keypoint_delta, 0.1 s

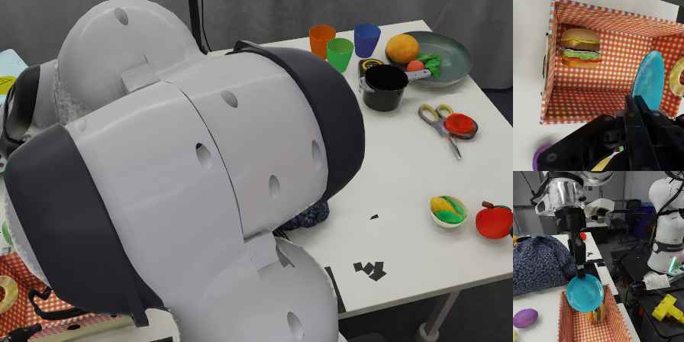R -293 747 529, -32 94 -15, -85 -35 -38, 5. Camera 965, 0 75 66, 100 0 0

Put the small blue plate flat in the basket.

R469506508497498495507502496
